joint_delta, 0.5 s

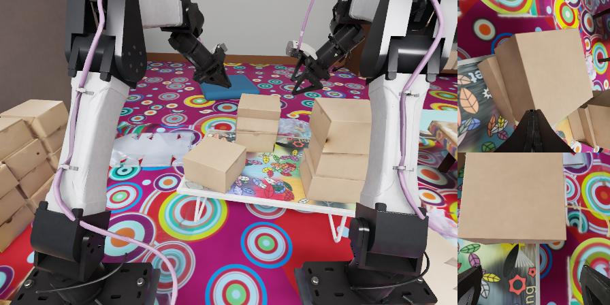R joints -9 127 128 -79 -37 -89, 477 -204 409, 26 56 -78, 96 -17 21, 72. L joints -15 130 126 -59 37 -7, 489 -2 404, 20 -68 -71, -37 -72 59, 0. Camera -183 11 623, 82 -3 -57, -2 -100 2

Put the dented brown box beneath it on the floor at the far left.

R493512486477486485501 L491503473552478486500
